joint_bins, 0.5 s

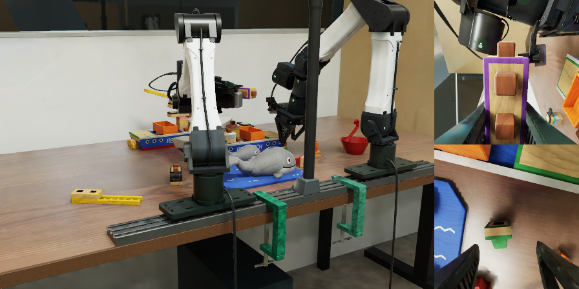R joints 13 89 48 -33 0 -1, 299 -178 63, 27 6 -96, 25 -97 1, 55. L joints -20 114 53 64 68 86, 361 -34 206, 6 -100 1, -1 -1 -100, 31. Camera -784 651 379, 86 -46 -24, -47 -88 0

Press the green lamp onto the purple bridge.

128 127 127 128 127 128 146 128 128 128 128 128 128 51
